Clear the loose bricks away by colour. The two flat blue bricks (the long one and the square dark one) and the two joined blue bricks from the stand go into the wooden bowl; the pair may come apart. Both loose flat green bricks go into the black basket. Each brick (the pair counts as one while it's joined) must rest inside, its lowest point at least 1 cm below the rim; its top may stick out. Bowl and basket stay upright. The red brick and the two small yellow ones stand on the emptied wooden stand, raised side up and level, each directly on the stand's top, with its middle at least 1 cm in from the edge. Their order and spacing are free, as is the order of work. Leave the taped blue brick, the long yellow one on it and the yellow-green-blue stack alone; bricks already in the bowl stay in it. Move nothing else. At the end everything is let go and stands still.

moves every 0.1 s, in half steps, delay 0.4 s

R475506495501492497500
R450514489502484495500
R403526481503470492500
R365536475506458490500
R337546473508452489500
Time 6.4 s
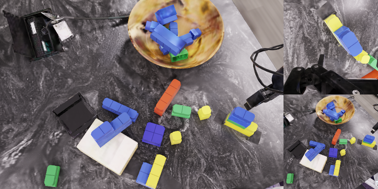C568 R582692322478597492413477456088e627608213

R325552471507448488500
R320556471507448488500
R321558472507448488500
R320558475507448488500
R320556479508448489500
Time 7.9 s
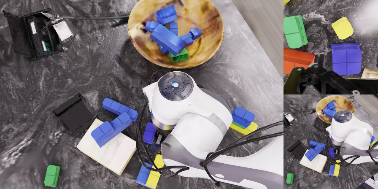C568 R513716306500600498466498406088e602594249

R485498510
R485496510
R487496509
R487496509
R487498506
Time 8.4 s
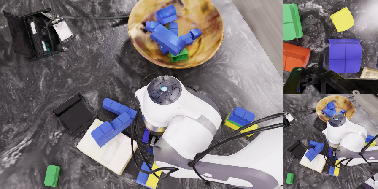C568 R511719306501600499469499405088e598594252

R491498504
R495500503
hold
hold
hold
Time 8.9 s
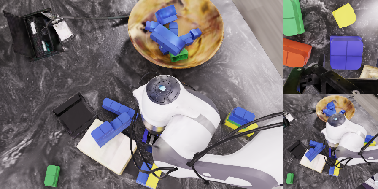C568 R509718307500600500470500405088e597594253

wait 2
R503516501
R503532505
R504542504
R506546504
R510540502
R510532502
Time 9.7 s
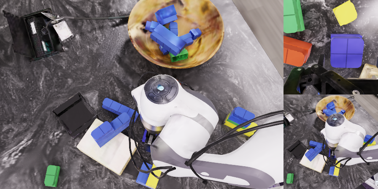C568 R508720308500600500471500404088e595594254

R510522502500502500460
R510514502500502500460
R512508501500502500460
R512506501501502502460
R512504501501502502460
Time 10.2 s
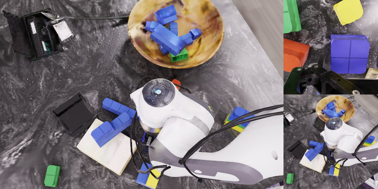C568 R508726308500600500471500404084e592594256

R512504501500502500460
R514480502500502500460
R515456504500500500460
R520406517
R523358529500494500490
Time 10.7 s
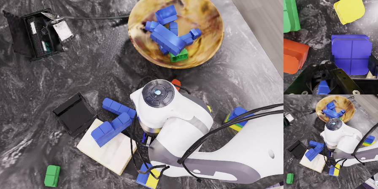C568 R507726308500600500471500404056e592594256

R530324561500488500490
R537312589500484500490
R549330621499480498490
R557356642496476497490
R559392660496472496490
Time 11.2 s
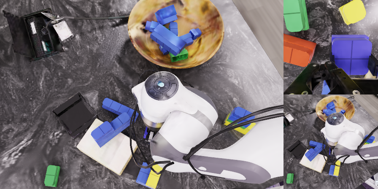C568 R509714312500600500473500404056e597594254

R557418670496468496490
R556448680496466496490
R552468686495466494490
R550488692495464494490
R547500693494464492490
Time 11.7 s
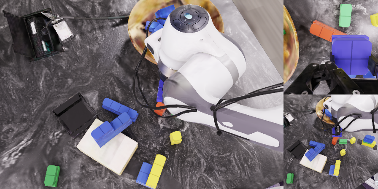C568 R520688338497600502487502401056e602594254

R545516694495464494490
R539528692493466495490
R535548688492466497490
R533562684493468499490
R528580669493470499490
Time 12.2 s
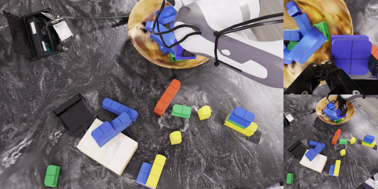C568 R534685373499600503508503400056e593597269

R522592657494472501490
R508594625494478501490
R496590600495482503490
R484572571497488504490
R477556549498490505490
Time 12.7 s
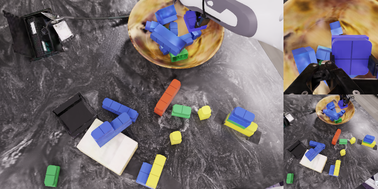C568 R546699404501600502527501404056e582606290

R474538533501494506490
R473524522501496506490
R474514515499498507490
R475508512499498507490
R478506511499498507490
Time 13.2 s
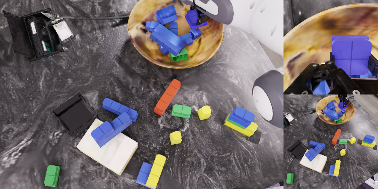C568 R549715416503600500534498406056e578617304

R480506510499498507490
R480506510499500507490
R480506510499500507490
R480506510499500507490
R480506510499500507490
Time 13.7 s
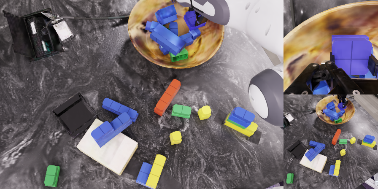C568 R548717417503600500535499406056e577619305

R481504507
R485504505
R489504501
R494504496
R497504495
R501502493
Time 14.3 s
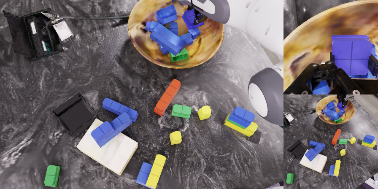C568 R546717418500600500535500406056e577619306

R504502494
R506498495
R507490496
R508486498
R508486498
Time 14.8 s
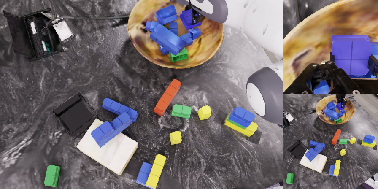C568 R545719418500600499535499406056e577620307

R508486498502500499514
R508488498502500499511
R505490497501500497511
R502494495499500498505
R500474487
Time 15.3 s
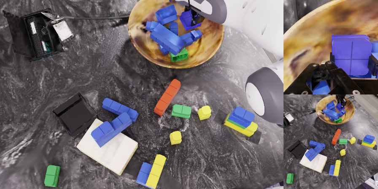C568 R545719418499600499535500406056e577621307

R499454480
R494420447499506498500
R491394415501514497500
R486394368501522497491
R484404332501530497491
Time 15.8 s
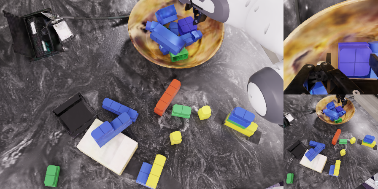C568 R546716418499600500535500406067e578618304

R486430304499534498494
R489452289499536498500
R492474285499538498500
R491490288502538499500
R489506293504538500500
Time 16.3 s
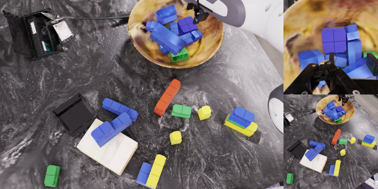C568 R542698400499600500525500403058e583607290

R487516297507538501500
R488532303509538500500
R487544310509538500500
R489560338509534500500
R492568366510530502500
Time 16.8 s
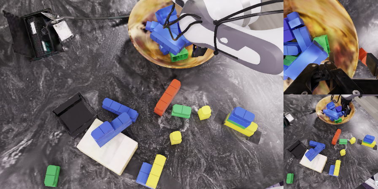C568 R539694363501600496504496400058e596596265

R497570408510522502500
R497568439508518503500
R496556469508514503500
R493546486505512502500
R489534496505508502500
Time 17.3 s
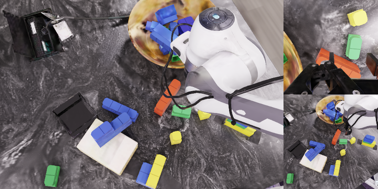C568 R537705332501600497487497401058e607594249

R486526503505506502500
R483518506505506502500
R482512509505506502500
R483506511504506500500
R483504511504506500500
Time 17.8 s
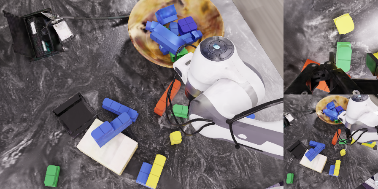C568 R539714326501600498483499401058e608594247

R483504511504506500500
R483504511504506500500
R485504510
R490504507
R495502507
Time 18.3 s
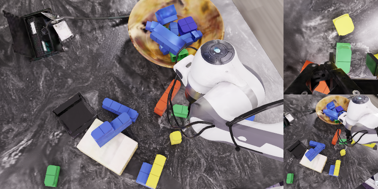C568 R538715326500600499482499402058e608594247

R496498506
R498496505
R498496505
R499496503
hold
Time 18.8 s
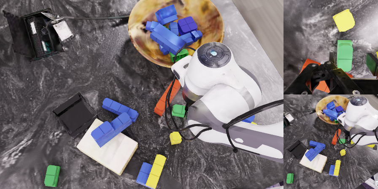C568 R537716327501600501480501402058e607594248

hold
R504500498
R504500498
R504500498
R504500498
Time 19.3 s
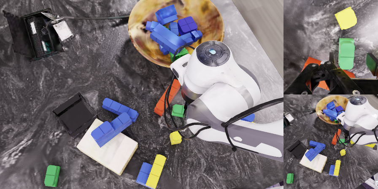C568 R536715327500600501480501402058e607594248

R504500498
R504500498
R504500498
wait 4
R500514500
R498532501498498501500
R498544501
R496552502
R495548503
R495544503
R495534503
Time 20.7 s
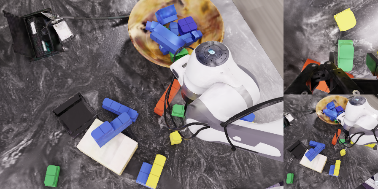C568 R537718327502600499480500402058e605594250

R496528502
R496522502501498506460
R498518501501498506460
R497512499503498505460
R496510500503498505460
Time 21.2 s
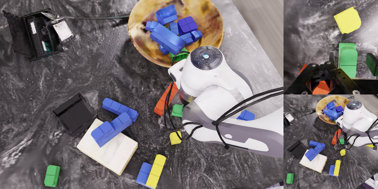C568 R536724327503600499480499402058e602594253

R495508498503498505463
R495508498503498505472
R496484497503498505474
R497458495500498504474
R497404495500500504474
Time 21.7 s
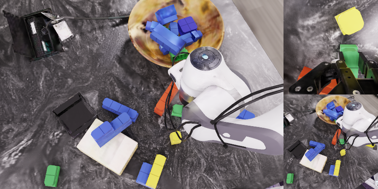C568 R537725328503600499480499402025e601594254

R496352493
R479308490499504503490
R462284490499508503490
R419302484498518501490
R381328481497528499490
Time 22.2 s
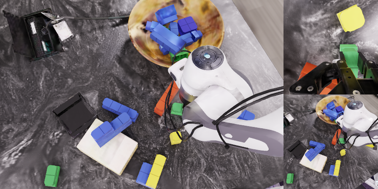C568 R536719329501600500481500402025e604594251

R340376479496538497490
R314414480494542496490
R297452487491546495490
R288476491490548494490
R285496495490550494490
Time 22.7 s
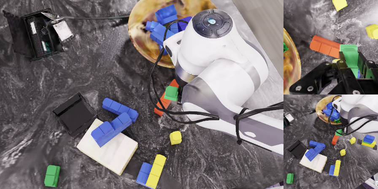C568 R522684327497600503472502404025e607595246

R284504495490550494490
R289524497492550493490
R293538502494548492490
R318576503494544492490
R342610505496538493490
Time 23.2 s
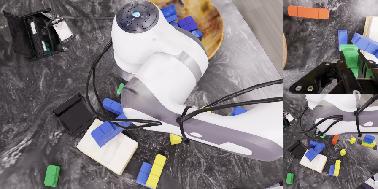C568 R486679324497600502447500415025e589596259

R389638506496528493490
R422652509498520496490
R453634510499514498490
R474608511501510497490
R487574509502508499490
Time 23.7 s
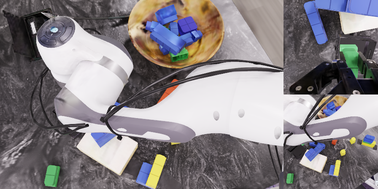C568 R455696322499600500429499429025e566606274

R494550505504508498490
R497532504504506500490
R501522502504506498490
R502516499504506498490
R503512501504506498490
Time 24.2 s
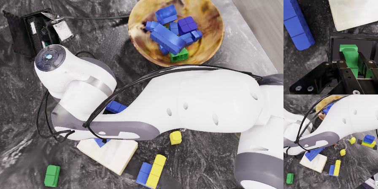C568 R449719323500600498427498432025e555614280

R501506502504506498490
R501500502504506498490
R501496502504506498490
R501494502504506500490
R501494502504506500490
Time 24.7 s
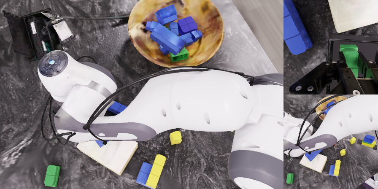C568 R449724323500600498427499432025e554616281

R503494501504504498490
R503494501
R504494498
R504494500
R504494500
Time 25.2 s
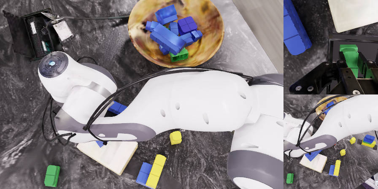C568 R449724323500600499426499433025e553616281

R504494500
R504494500
R504494498
R504496498
R504498498
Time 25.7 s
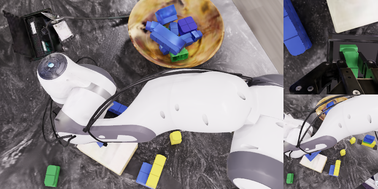C568 R449724323500600500425500434025e553616281

R504500498
hold
hold
hold
hold
